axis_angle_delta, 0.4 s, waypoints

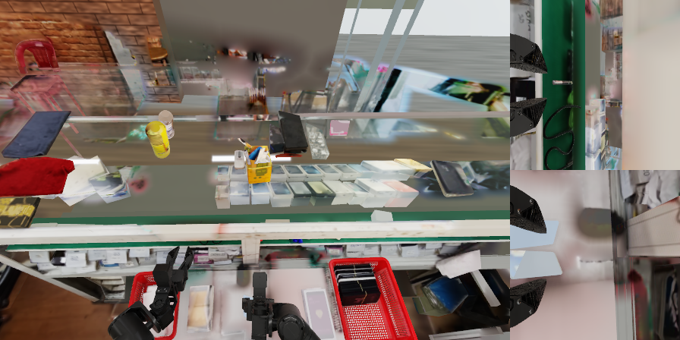R 352 -1 53, 40 2 -92, 1 -100 -1, 62. L 497 295 182, 93 2 -36, 2 -100 0, 32. Camera 145 4 1130, 62 2 -78, 3 -100 0

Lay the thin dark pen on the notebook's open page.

right position: -0.6 -7.0 3.0; rotation: -0.70 -0.55 -0.45 0.6; gripper: 6.2
left position: 2.1 0.6 0.2; rotation: -0.27 -0.93 0.24 0.8; gripper: 3.2
